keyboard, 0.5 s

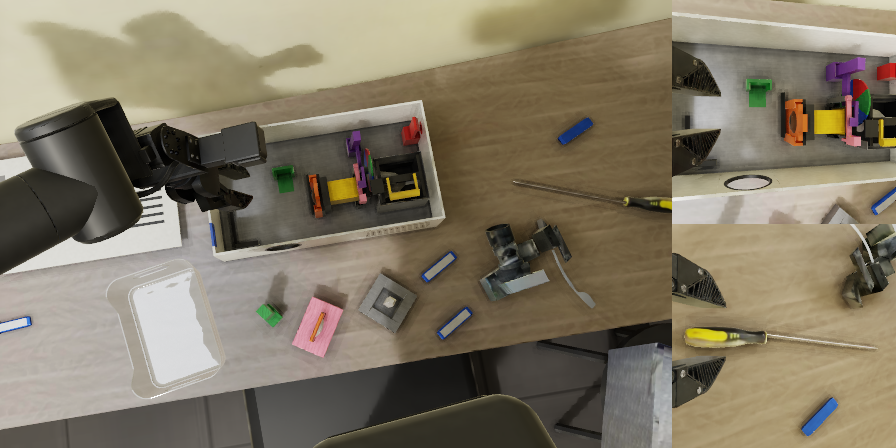R 565 904 198, -42 90 4, 10 0 99, 46. L -144 862 203, 33 94 5, 15 0 -99, 32. Camera 990, 0 99 17, 100 0 0

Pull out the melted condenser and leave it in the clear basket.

R> x1 L> d51 r2 w1 i1 l3
